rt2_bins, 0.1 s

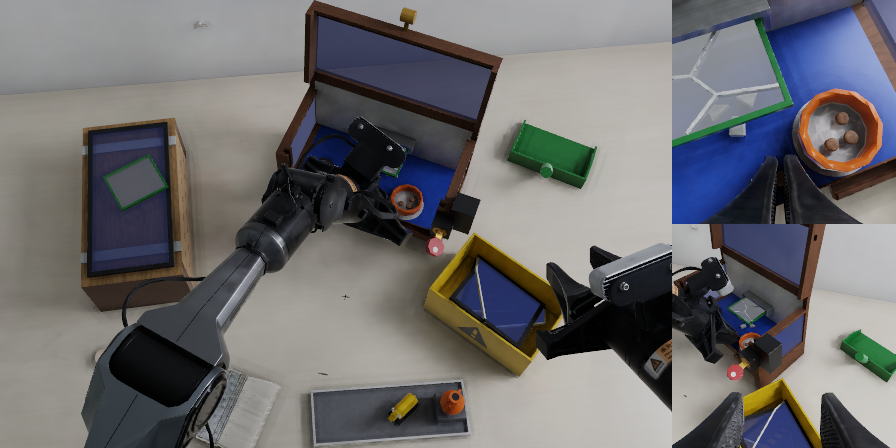R 262 -236 274, 85 22 -48, 24 -97 -1, 41. L 475 -80 58, 38 -44 -81, -76 -64 0, 5. Camera 4 33 950, 44 -6 -89, -13 -99 0

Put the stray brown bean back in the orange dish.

0 128 128 128 128 128 128 147 128 128 134 127 128 128 255
